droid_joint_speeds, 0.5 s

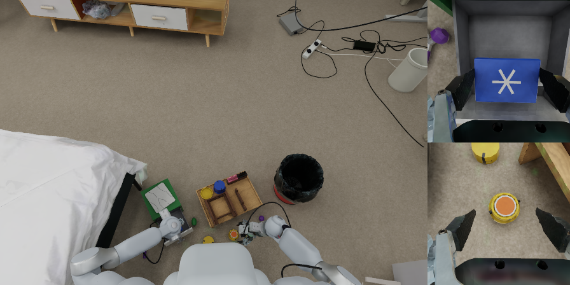R joints -53 45 -14 88 -5 -8 -45, 305 -124 78, 6 56 -83, 100 -7 2, 85. L joints 26 -41 48 -100 -118 -1 -65, 353 237 97, 22 13 -97, 47 -88 -1, 86. Camera 46 -5 1562, 50 0 -87, -3 -100 -1

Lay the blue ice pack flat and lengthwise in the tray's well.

[-0.18, 0.05, 0.15, -0.47, 0.33, 0.78, 0.10, 0.15, -0.05, 0.06, -0.04, -0.14, -0.06, 0.02, -0.10, 0.55]
